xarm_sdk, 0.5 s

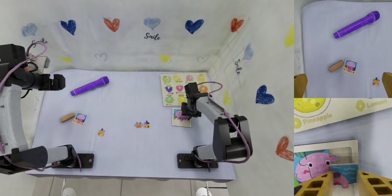R 249 -290 34, 16 -7 -98, -16 -99 5, 28. L 268 352 308, 47 0 -89, 1 -100 1, 94. Camera -114 -46 907, 46 -1 -89, 0 -100 1
right.set_servo_cartesian([248.8, -289.9, 34.3, 177.3, -9.6, -8.6])
right.set_gripper_position(249)
left.set_servo_cartesian([267.7, 352.2, 307.9, 179.4, -27.7, 0.8])
left.set_gripper_position(850)

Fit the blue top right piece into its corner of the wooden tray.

right.set_servo_cartesian([257.4, -283.9, 41.3, 179.4, -12.4, -6.1])
right.set_gripper_position(203)
left.set_servo_cartesian([267.6, 352.2, 307.8, 179.4, -27.7, 0.8])
